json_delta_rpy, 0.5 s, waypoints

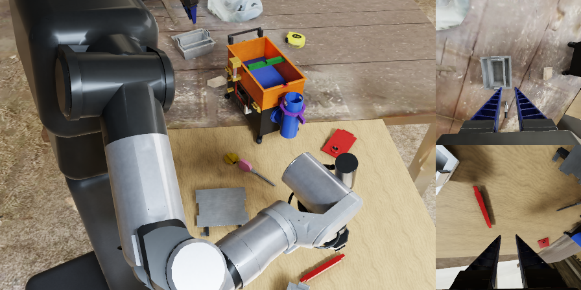R 335 -371 88, 29 18 -94, -2 98 18, 34. L 413 465 152, 23 -3 -97, -1 -100 3, 30. Camera -108 -718 895, 32 61 -73, 89 -46 0

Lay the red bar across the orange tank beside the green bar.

{"right": {"position": {"x": -37.5, "y": -50.6, "z": -18.6}, "rotation": {"roll": -10.4, "pitch": 2.0, "yaw": 1.0}}, "left": {"position": {"x": -1.1, "y": 39.3, "z": -48.2}, "rotation": {"roll": 1.3, "pitch": -1.3, "yaw": 0.6}}}
